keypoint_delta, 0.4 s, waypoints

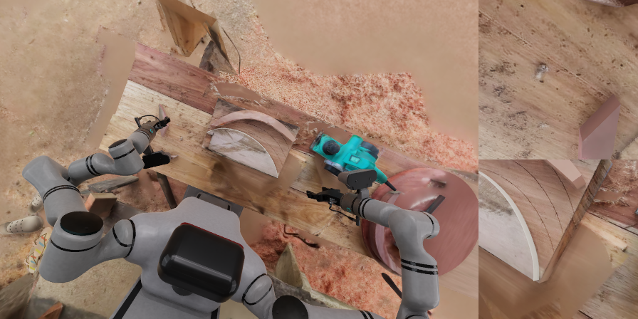R 281 744 -194, -30 95 -3, 95 30 11, 62. L -318 849 62, -8 94 34, -98 -1 -22, 64. Camera 908, 0 99 -10, 100 0 0

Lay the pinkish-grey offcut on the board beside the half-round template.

R500500500496499499505501501 L502536500501500500501499500
